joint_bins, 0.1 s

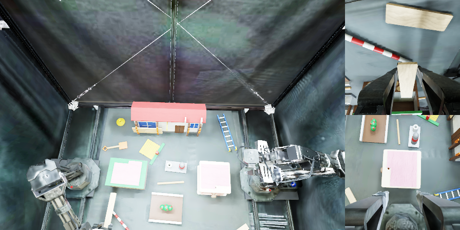R joints 0 -50 20 -1 92 1, -2 -300 341, 2 45 -89, 100 0 2, 38. L joints -60 8 24 12 75 29, -219 283 71, 37 -2 -93, 9 100 1, 27. Camera -216 4 1238, 43 -1 -90, 2 -100 2

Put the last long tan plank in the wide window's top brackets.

150 140 128 105 127 143 176 139 120 131 119 115 141 67
